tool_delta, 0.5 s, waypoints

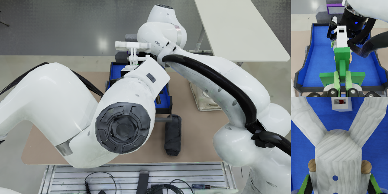R -18 650 520, -27 93 -24, 96 26 -9, 79. L -21 427 346, 0 65 76, 100 0 0, 9. Camera 897, 2 83 55, 100 -3 0

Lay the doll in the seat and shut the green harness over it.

R512502527502499500460 L500498504500499500491
